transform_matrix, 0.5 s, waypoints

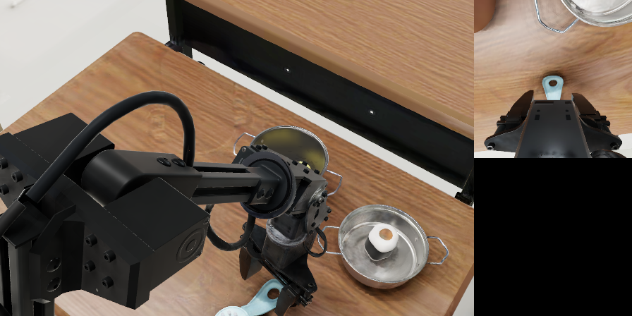R 272 -14 36, -17 4 -98, -22 -98 0, 46. Camera 24 -156 613, 50 37 -78, 60 -80 0
matrix: 0.962 -0.215 -0.170 0.272 -0.212 -0.977 0.036 -0.014 -0.174 0.002 -0.985 0.036; gripper: 0.046

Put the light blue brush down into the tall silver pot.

matrix: 0.966 -0.196 -0.172 0.274 -0.192 -0.981 0.039 -0.011 -0.176 -0.005 -0.984 0.015
